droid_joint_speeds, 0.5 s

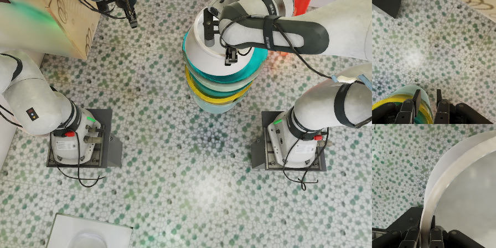R joints 30 -32 22 -158 21 119 -55, 181 -148 648, -17 1 -99, 99 1 -17, 12. L joints -55 -10 25 -149 7 140 -148, 367 199 600, 0 0 -100, 93 36 0, 28. Camera -274 -15 1457, 27 1 -96, 1 -100 0

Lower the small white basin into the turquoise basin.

[-0.14, 0.22, -0.04, 0.00, -0.05, 0.23, 0.02, 1.00, 0.16, 0.01, -0.16, 0.00, -0.05, 0.00, 0.03, 0.68]
